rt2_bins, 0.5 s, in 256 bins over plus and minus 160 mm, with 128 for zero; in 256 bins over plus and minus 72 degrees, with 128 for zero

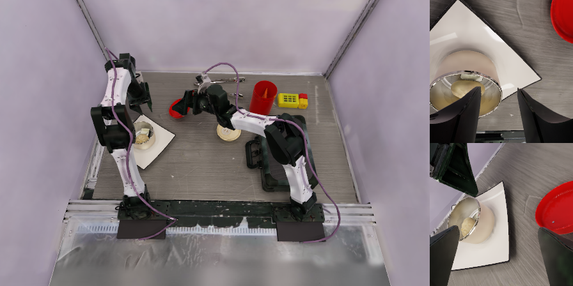R 408 169 171, 49 85 -22, 64 -51 -57, 87. L 409 333 134, 16 -10 -98, 25 -96 14, 39. Camera -198 39 981, 47 -1 -88, 1 -100 1

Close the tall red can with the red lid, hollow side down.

0 211 85 193 172 173 123 151 159 86 98 123 143 190 174
